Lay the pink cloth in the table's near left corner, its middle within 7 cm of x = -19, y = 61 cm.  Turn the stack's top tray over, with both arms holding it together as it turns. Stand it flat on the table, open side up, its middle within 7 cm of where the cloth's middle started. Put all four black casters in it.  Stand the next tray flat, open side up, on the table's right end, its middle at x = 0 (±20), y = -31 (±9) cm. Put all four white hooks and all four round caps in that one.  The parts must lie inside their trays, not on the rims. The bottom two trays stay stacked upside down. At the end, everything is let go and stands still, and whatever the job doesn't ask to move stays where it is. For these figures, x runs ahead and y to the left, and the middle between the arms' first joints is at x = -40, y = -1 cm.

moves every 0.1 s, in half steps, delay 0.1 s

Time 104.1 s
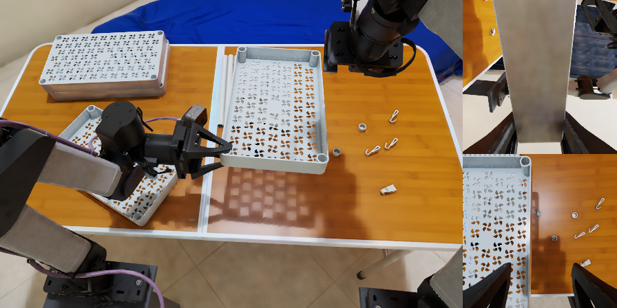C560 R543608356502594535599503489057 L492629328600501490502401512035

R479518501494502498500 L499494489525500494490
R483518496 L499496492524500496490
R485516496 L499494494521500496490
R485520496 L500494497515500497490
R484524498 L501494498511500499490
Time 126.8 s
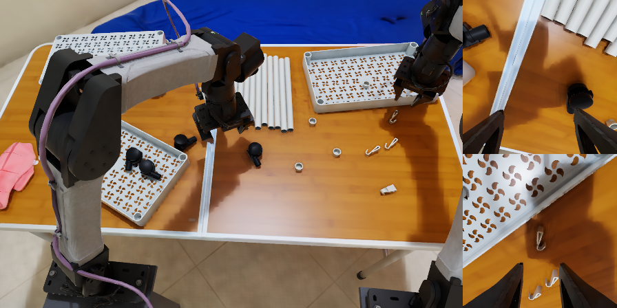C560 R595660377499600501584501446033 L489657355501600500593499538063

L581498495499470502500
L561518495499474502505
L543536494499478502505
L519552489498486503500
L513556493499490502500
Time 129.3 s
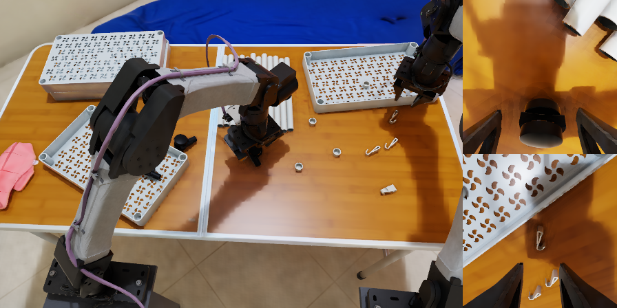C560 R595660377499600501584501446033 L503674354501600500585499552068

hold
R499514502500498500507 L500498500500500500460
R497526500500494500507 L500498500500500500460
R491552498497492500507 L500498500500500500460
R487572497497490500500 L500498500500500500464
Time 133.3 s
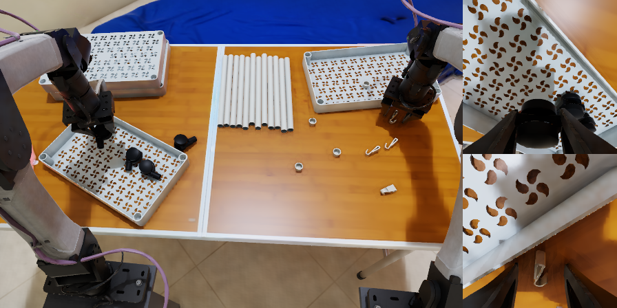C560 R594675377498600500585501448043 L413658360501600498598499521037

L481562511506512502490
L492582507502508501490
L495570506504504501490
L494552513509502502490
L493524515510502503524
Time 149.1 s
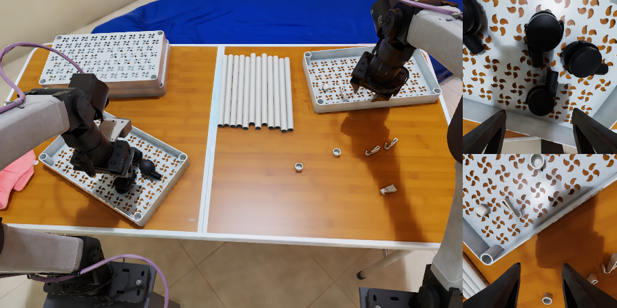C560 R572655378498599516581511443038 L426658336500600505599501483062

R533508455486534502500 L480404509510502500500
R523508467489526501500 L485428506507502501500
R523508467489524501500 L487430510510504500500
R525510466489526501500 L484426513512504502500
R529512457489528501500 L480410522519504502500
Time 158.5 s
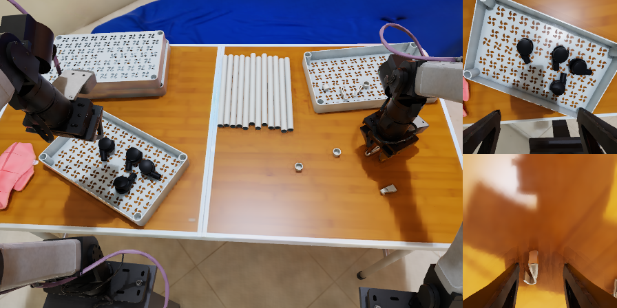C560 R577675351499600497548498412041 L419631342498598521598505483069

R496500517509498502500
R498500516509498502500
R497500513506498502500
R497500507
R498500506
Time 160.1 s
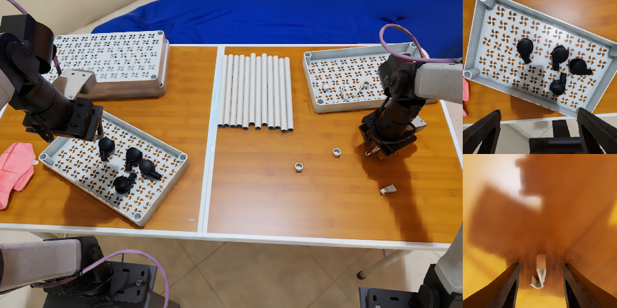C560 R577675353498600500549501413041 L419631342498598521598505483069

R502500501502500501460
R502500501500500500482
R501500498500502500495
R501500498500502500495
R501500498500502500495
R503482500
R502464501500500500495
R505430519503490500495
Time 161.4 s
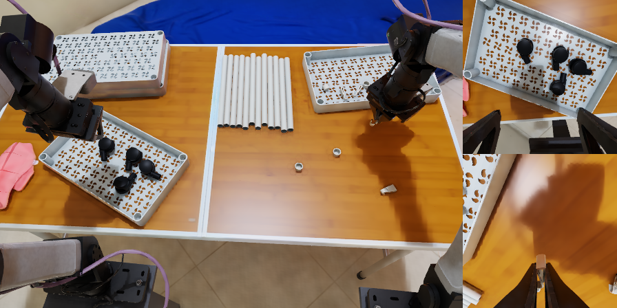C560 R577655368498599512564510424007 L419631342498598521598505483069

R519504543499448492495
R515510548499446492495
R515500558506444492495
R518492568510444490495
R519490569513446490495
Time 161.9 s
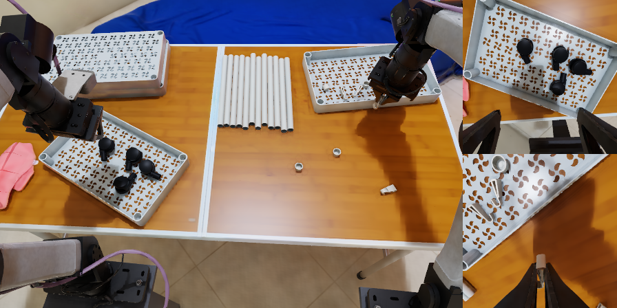C560 R579656377498599512583508445007 L419631342498598521598505483069

R516494569512446489495
R516498569510446487495
R518498568511446486495
R518504563510448487495
R519506559510452487495
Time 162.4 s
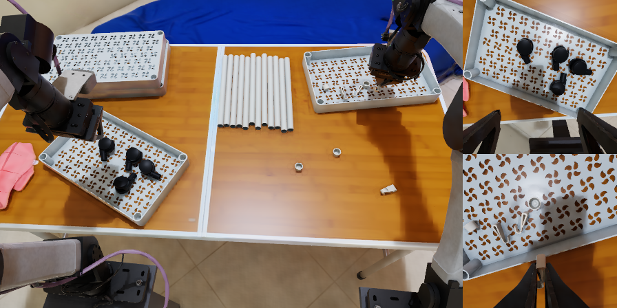C560 R581656390499598519597506475007 L419631342498598521598505483069

R515528548507462488495
R511548534505472491495
R508566522502484494495
R507578521504492495495
R508572516504496498495
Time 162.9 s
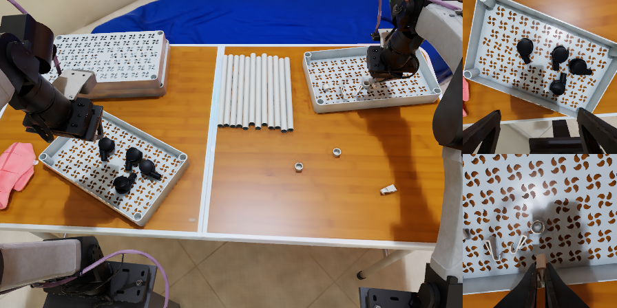C560 R583664396499598521600502494007 L419631342498598521598505483069

R506560518
R507532521507498498525
R507512521507500498525
R506488515506500499518
R505470509
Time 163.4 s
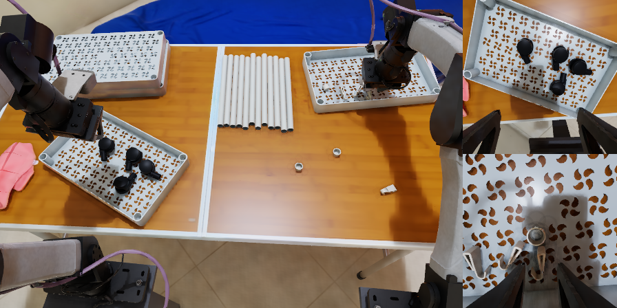C560 R583670397499598521600502495030 L419631342498598521598505483069

R503436502
R500402497
R489404478500500500500
R477412461499500502500
R467428443496500502505
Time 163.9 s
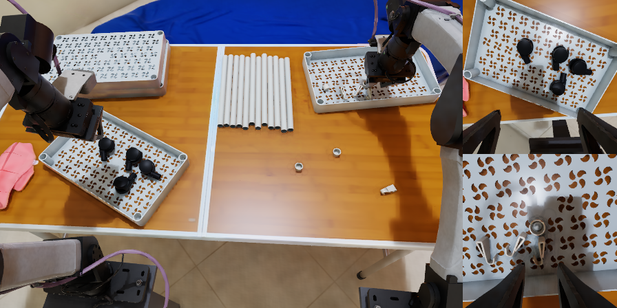C560 R583663394499598518600502495030 L419631342498598521598505483069

R454446433494498501505
R447464429493498502506
R444472432493500502500
R447474435493502502500
R450470437494502501500
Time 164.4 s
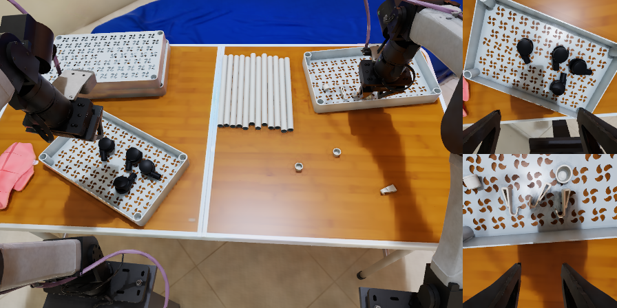C560 R575660381498599510600502498037 L419631342498598521598505483069

R450468437494502501505
R450468434494502501505
R453474434496502499505
R452478431496502499500
R456492437496504499500
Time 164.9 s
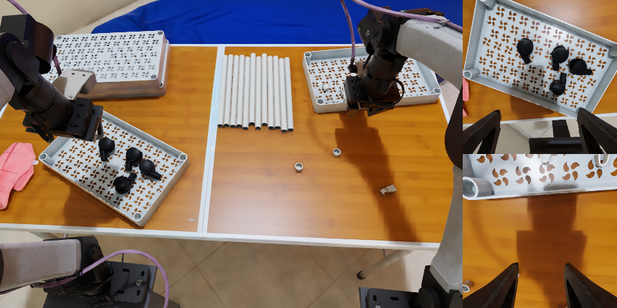C560 R564659366498600501600502500044 L419631342498598521598505483069

R460504445
R463520453503504500500
R464530461504504501500
R473514486509504502500
R478514498510504500500
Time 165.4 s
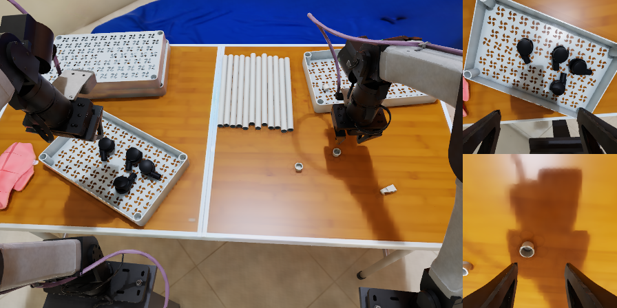C560 R557667352500600494600500501044 L419631342498598521598505483069

R483512505512504502500
R484518500508504499500
R486518499508502499500
R486514502508502499500
R492508504506502499500
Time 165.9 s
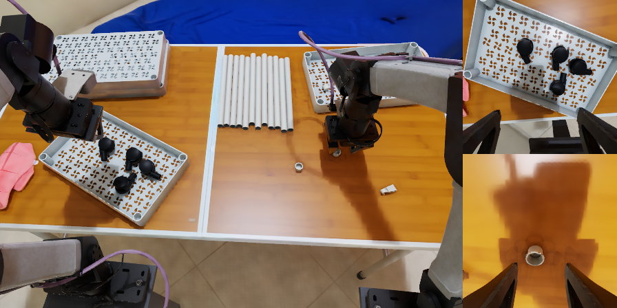C560 R555672351499600495600501500044 L419631342498598521598505483069

R495506506506502499500
R495506509506502499500
R496512505
R496514502
R499512507503504500500
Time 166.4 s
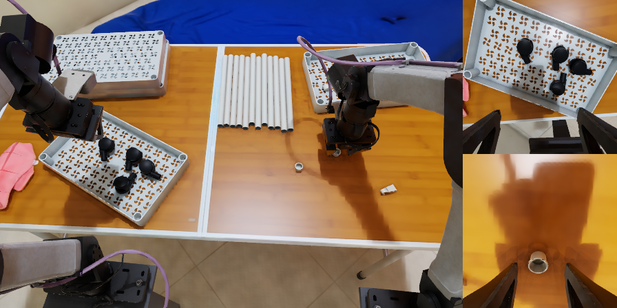C560 R555674351499600498600501500044 L419631342498598521598505483069

R501510511504504501500
R500508510
R501508506
R500508503
R502508501
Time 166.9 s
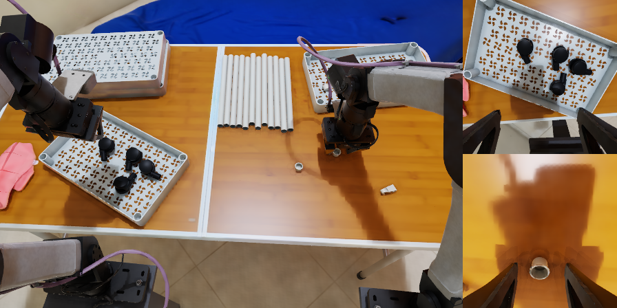C560 R554674353498600500600502500044 L419631342498598521598505483069

R501508498
R501506498
R501504498
hold
hold
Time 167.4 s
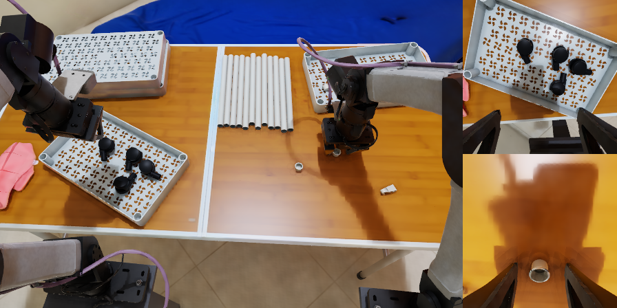C560 R554675353498600500600502499044 L419631342498598521598505483069

R500502500500500500460
R500500500500500500460
R500500500500500500478
R501500498500500500485
R500500500500500500485
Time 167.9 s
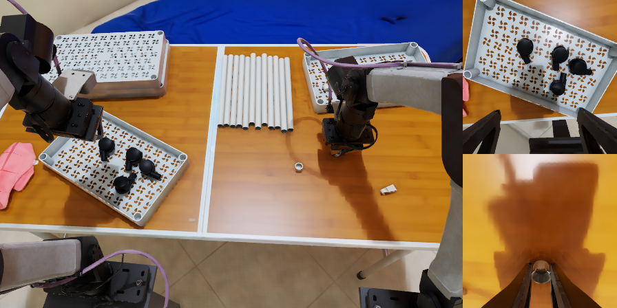C560 R554675352498600500600502498017 L419631342498598521598505483069

R500500500500500500485
R502480501
R500462503
R506424525504500501490
R508390550509502502490
R512380581517504504490
R517392591517506504490
R522432582516506502490
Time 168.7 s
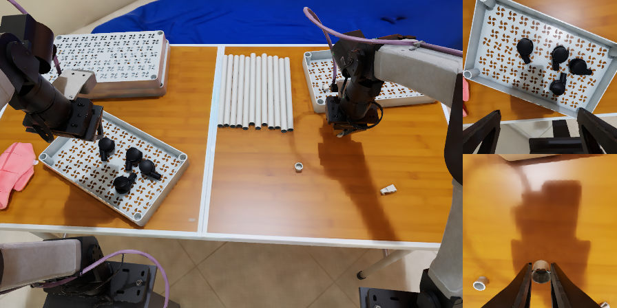C560 R555659364497600508600504495017 L419631342498598521598505483069

R521468576512504502490
R521494573512504502490
R519496582514504501490
R517488591520504503490
R515480599525504504490
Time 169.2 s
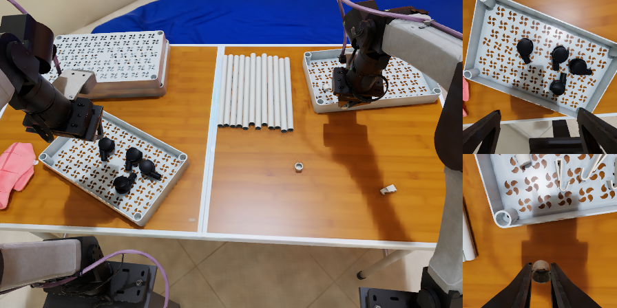C560 R559658377496599513599505490017 L419631342498598521598505483069

R516480605527504504490
R515480606529506502490
R514484604527506501490
R514488601526506503490
R514508582522504502490
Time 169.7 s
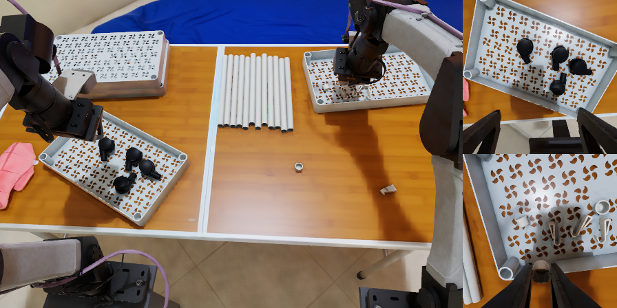C560 R562658396495596527599509487017 L419631342498598521598505483069

R512526566519504502490
R506548543514502501490
R501562537513502500490
R500558528510502500490
R502546527510502500490
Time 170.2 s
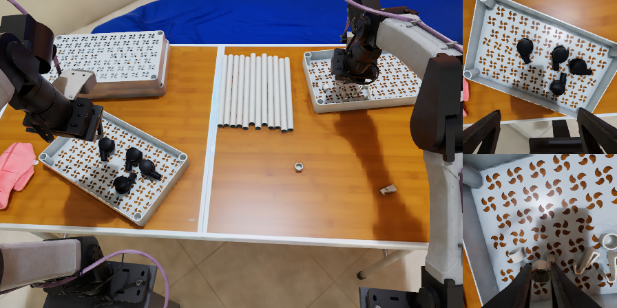C560 R563669402495595531598510486017 L419631342498598521598505483069

R500520526510500500518
R502512517506500499518
R504492508503500500516
R502466507
R500426500
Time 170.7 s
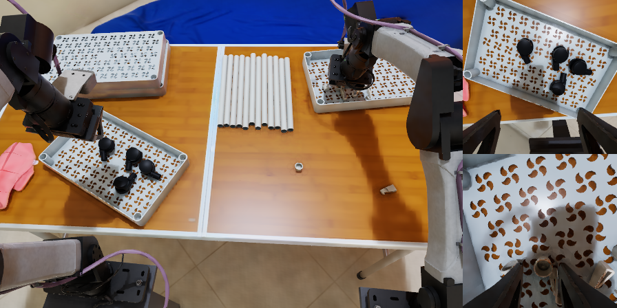C560 R563672403495594532598510486034 L419631342498598521598505483069

R499392494504498498500
R487384482504490498500
R477382468505484497500
R467402448501476496500
R456428434498470496500
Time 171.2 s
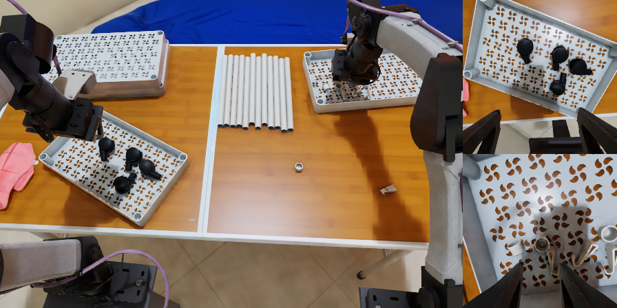C560 R562662398495596528599509488034 L419631342498598521598505483069

R447454425494466495500
R449466423492466494500
R452464429494466495506
R452458431497466495506
R454454433498466496505
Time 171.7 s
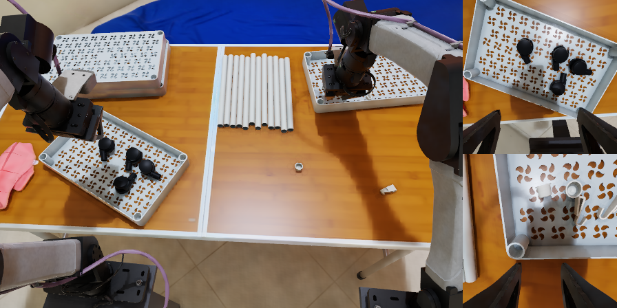C560 R554662382495599516600504506039 L419631342498598521598505483069

R452454431498464496500
R452456431495464496500
R454460430495466496500
R455462425494466495500
R457464422494466495500
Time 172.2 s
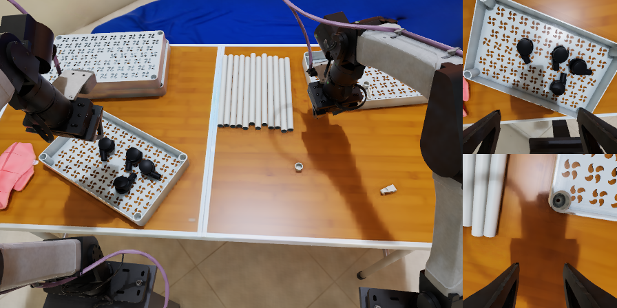C560 R546661369496600509597502523041 L419631342498598521598505483069

R457466425494466495505
R457468425494468495505
R461482430495472496500
R464494433497476498500
R469510439498482499500
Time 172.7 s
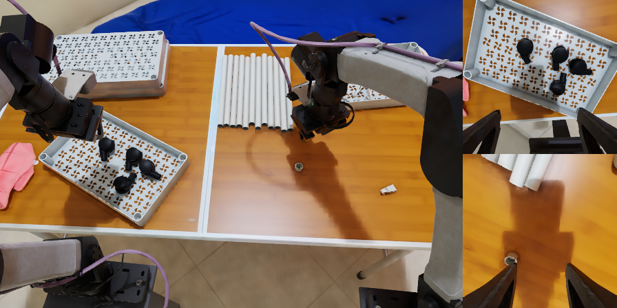C560 R537661354499600499591502541045 L419631342498598521598505483069

R467518451504486501500
R473506476507490503500
R476504491512494504500
R478504503512496504500
R481510498510498503500
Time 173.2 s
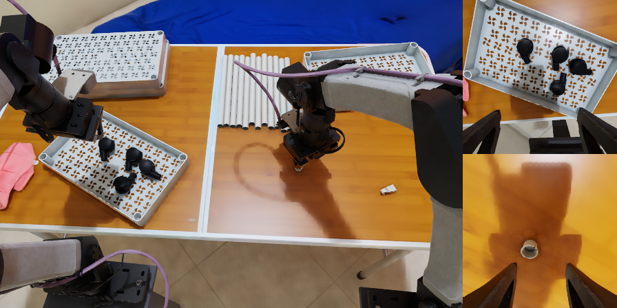C560 R533670343501600494588501547045 L419631342498598521598505483070

R483510496509496502500
R484508498509498502500
R488502503507498501500
R491500505507498501500
R492502507506498502500
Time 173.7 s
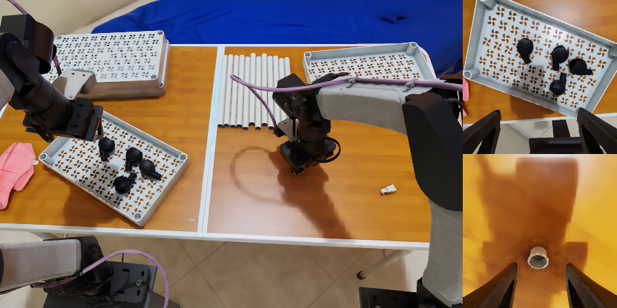C560 R532673341501600496588501548045 L419631342498598521598505483070

R493508505
R496508502
R495506509504500501500
R496504512505500504500
R496502512
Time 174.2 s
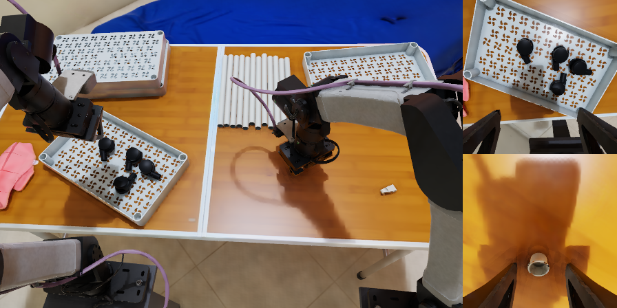C560 R531675342500600498588501548045 L419631342498598521598505483070

R498500509
R498500503
hold
hold
hold
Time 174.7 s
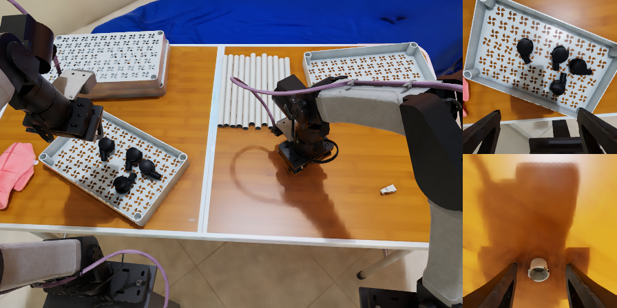C560 R531675343499600499587501548045 L419631342498598521598505483070

R499500502500498500460
R499500502500498500460
R500500500500500500476
R499500502500500500485
R499500502500500500485
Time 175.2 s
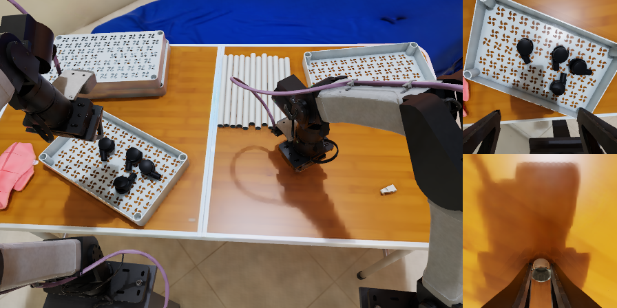C560 R531675343499600499587501548017 L419631342498598521598505483070

R500500500500500500485
R500482503
R500466503
R507430521503502502490
R514398540507504503490
R523386567513508506490
R532386579517508508490
R537412578518510509490
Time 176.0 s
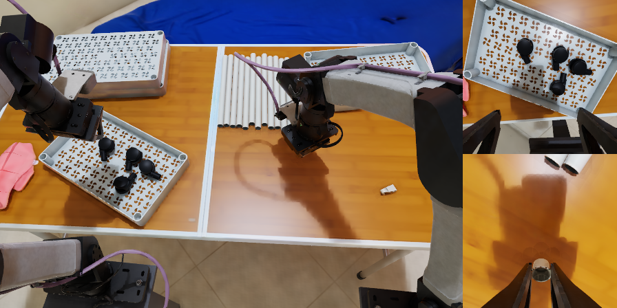C560 R533664352498600503589501545017 L419631342498598521598505483070

R535436574518510509490
R534460573517510508490
R528470576519510508490
R525480584519510508490
R525490584519510508490
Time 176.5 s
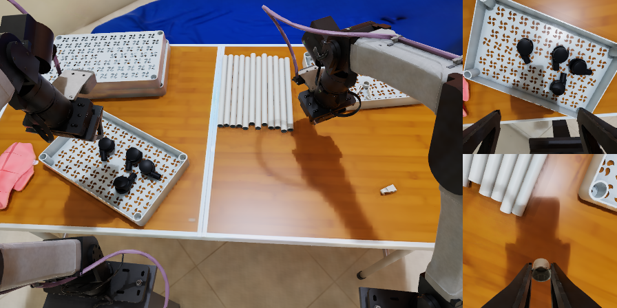C560 R541657365495599512593500537017 L419631342498598521598505483070

R524490591524512509490
R524484596525512510490
R521480599528512510490
R520478603528512510490
R521480601528512510490
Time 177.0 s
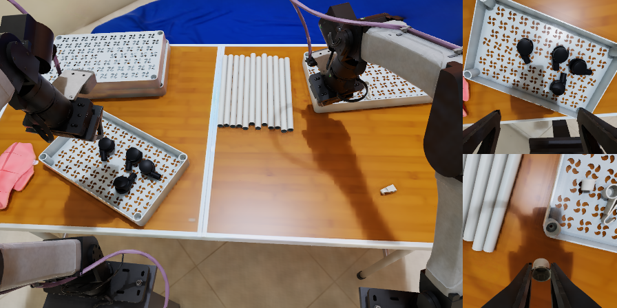C560 R548658381493597524596500528017 L419631342498598521598505483070

R523480600528514510490
R524478601528514510490
R524478601529514508490
R521482599528514507490
R520486593528514507490
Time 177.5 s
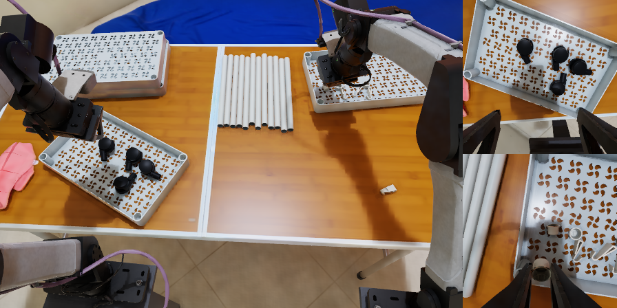C560 R553658397493593536598500521017 L419631342498598521598505483070

R514508575523512506490
R510528562519510505490
R504544547515506504490
R500556538512506504490
R499548530510504503490
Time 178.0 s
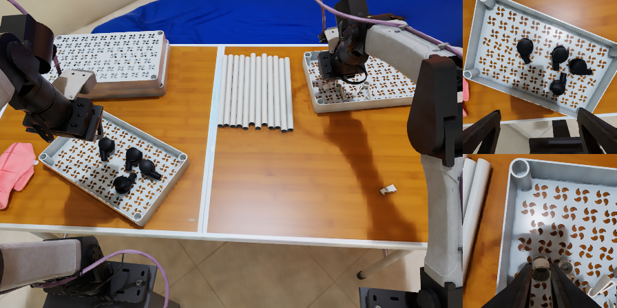C560 R555667405492591542598500518017 L419631342498598521598505483070

R501538524510504503490
R503514522510504503518
R503496522510504503518
R502472520509504502515
R503454512507504503500
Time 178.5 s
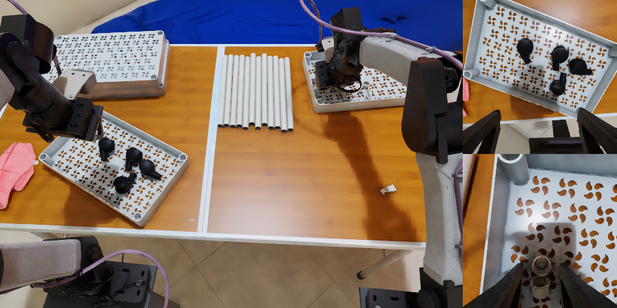C560 R555672406492590542598500518033 L419631342498598521598505483070

R505420504507506503500
R507384498506508505500
R512376482504518508500
R518370468506528512500
R523392449502538514500
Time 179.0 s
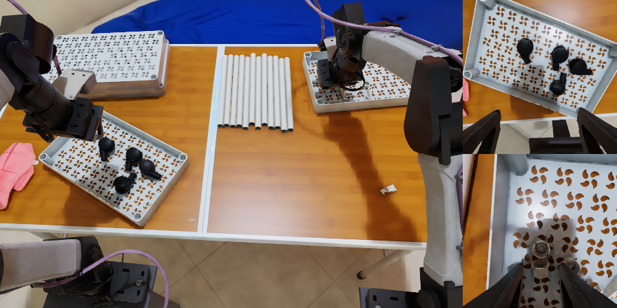C560 R555667402493592538599502514033 L419631342498598521598505483070

R529428431495546516500
R531460423489550517500
R534474419488552516500
R532470421489552514500
R531460425492554514500
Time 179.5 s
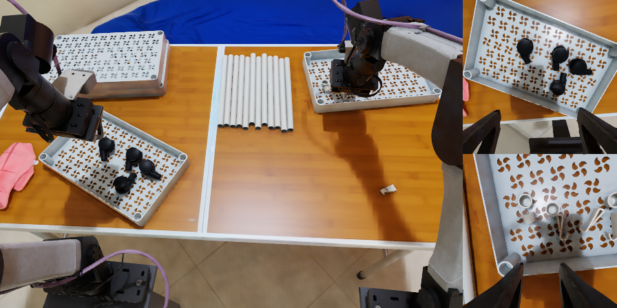C560 R560662385495596528598510485033 L419631342498598521598505483070

R531454430496554512505
R532456428496554512505
R531460425494554511500
R533466424493556509500
R533468424491556508500
